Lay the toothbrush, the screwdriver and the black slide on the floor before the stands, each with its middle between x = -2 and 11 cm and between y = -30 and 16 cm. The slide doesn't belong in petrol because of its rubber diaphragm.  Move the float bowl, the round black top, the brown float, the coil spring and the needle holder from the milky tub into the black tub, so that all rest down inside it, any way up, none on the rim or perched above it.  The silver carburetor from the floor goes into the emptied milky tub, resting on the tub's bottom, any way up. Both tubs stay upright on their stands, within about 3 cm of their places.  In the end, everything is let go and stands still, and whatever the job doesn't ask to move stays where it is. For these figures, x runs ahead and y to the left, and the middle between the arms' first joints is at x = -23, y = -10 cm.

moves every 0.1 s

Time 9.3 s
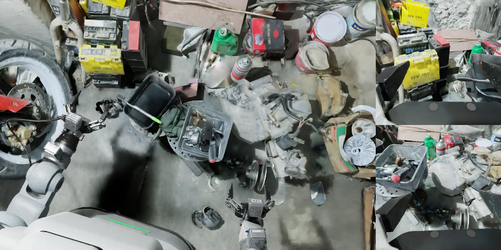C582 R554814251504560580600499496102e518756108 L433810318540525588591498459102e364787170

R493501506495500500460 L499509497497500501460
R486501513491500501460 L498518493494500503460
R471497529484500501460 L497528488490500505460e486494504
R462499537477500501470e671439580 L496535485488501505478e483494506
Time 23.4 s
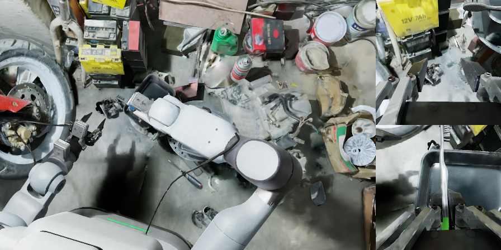C582 R468831308469594517549500587010e551703257 L428839306533560573591499459051e357786174

R502483500
R502476486
R501474470e503467485
R498484448e505470484
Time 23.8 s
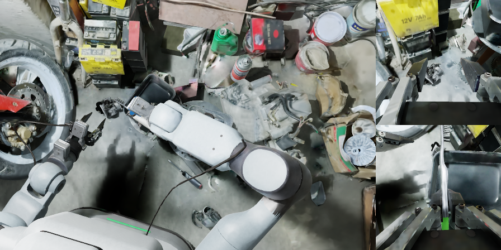C582 R468823301469593519550499586010e553696252 L428839306533560573591499459051e357786174

R498495436
R496509426
R495514428498499501490
R498534440
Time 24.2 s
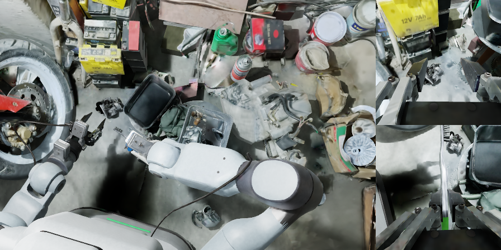C582 R467826277469593519550499586010e557696249 L428839306533560573591499459051e357786174

R501550453498500500490e500539515
R504562472
R505566486
R508569498499502500490e498560510
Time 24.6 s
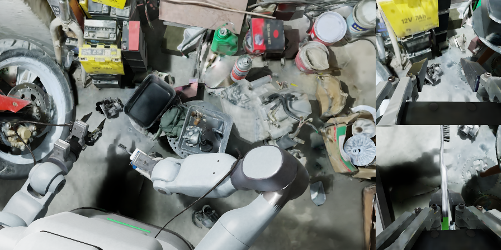C582 R468847267469593518550500587010e556711255 L428839306533560573591499459051e357786174

R508570501e500563504
R508570501
R507569502
R506568501
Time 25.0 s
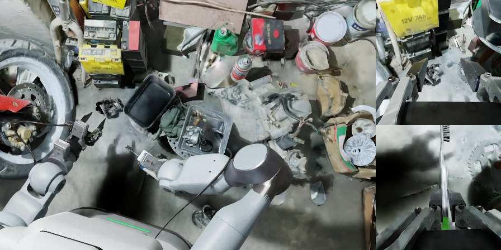C582 R470877268469593518551501586010e553737256 L428839306533560573591499459051e357786174

R505567501e493558489
R504558501e497553485
R504551501
R501538503
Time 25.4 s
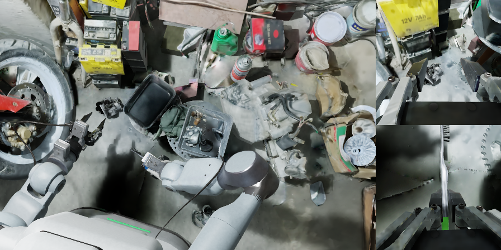C582 R471899268469593518551501586010e550755253 L428839306533560573591499459051e357786174

R501530502
R501521501e499520490
R501515500e502517489
R500507500
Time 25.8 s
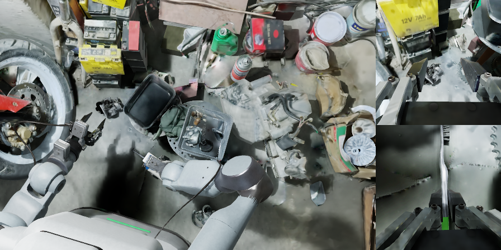C582 R472906268469593518551501586010e548762250 L428839306533560573591499459051e357786174

R500502501
hold
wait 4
R500501500500500500523
R500501500500500500523
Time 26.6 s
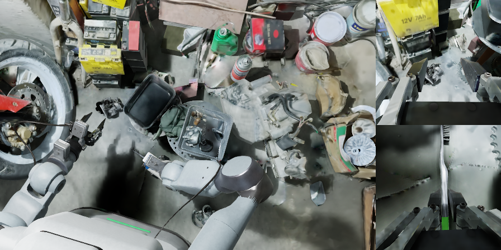C582 R471907268469593518551501586019e548762250 L428839306533560573591499459051e357786174

R501501500500500500520
R500500500500500500507
R500500500
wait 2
R500492500
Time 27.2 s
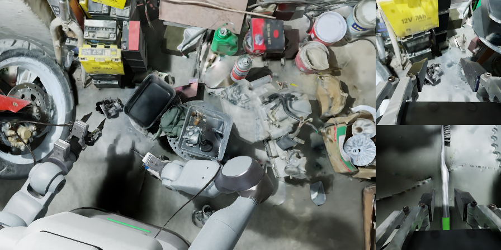C582 R471906268469593518551501586032e549761250 L428839306533560573591499459051e357786174

R500483500
R499466500
R498454500
R497441500500501501500e530469490
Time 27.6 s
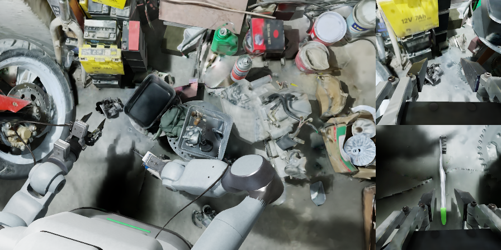C582 R473893268470594518552501585032e555753250 L428839306533560573591499459051e357786174

R498433498499502500500e533467485
R501430495496511498500
R503429494494519496500
R504430492494521495500
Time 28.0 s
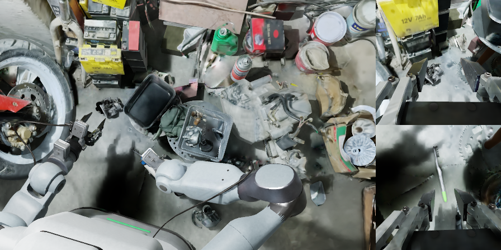C582 R477867266480597516569502572032e566741244 L428839306533560573591499459051e357786174

R505430493494521494500
R507431493494521494500e504464503
R509431496494521494500e500457507
R518435504494524492500
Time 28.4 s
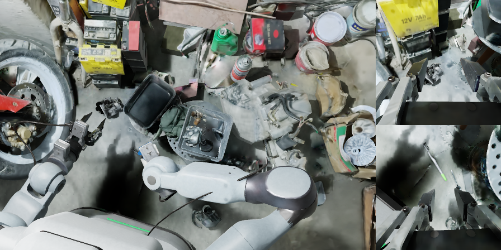C582 R482843262493599509588502548032e568730243 L428839306533560573591499459051e357786174

R523438511494526491500
R535453526497524491500
R543467539501520491500
R551483545501519491500
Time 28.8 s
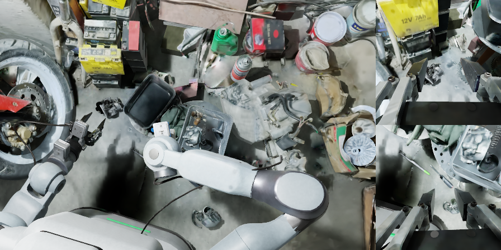C582 R498824271509600501599491513032e570715242 L428839306533560573591499459051e357786174

R551492547501517492500
R553498547500517493500
R552499547500517493500
R549500543500516493500e506536496
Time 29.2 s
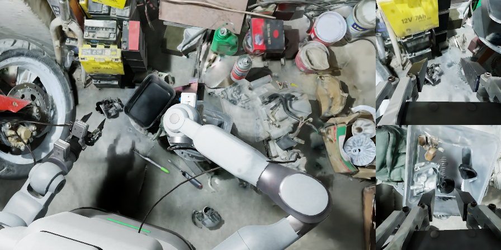C582 R519822289520598498597479491032e571716240 L428839306533560573591499459051e357786174

R541502537499515494500
R530509527500511496500
R521516520500508498500e494500508
R512516509500504499500e493487509
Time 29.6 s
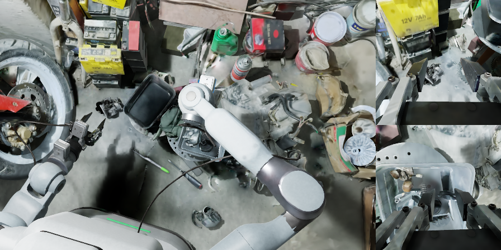C582 R530827299525597494594475478032e571726241 L428839306533560573591499459051e357786174

R509512505
R504507501
R500502500e498495502
Re498494502
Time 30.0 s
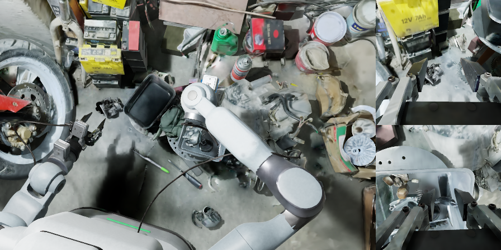C582 R532829300525597494594474477032e570724242 L428839306533560573591499459051e357786174

hold
hold
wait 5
R501509499
R503518499
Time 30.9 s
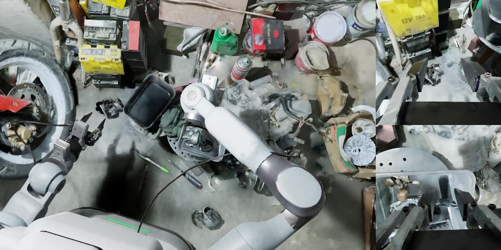C582 R532831300525597495594474477032e570723242 L428839306533560573591499459051e357786174

R506526497
R507528497e497504504
R506522497e496499505
R507514498
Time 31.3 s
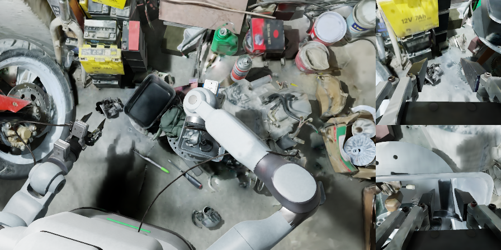C582 R534840299525597494594474477032e569725243 L428839306533560573591499459051e357786174

R504506501
R501503500
hold
hold
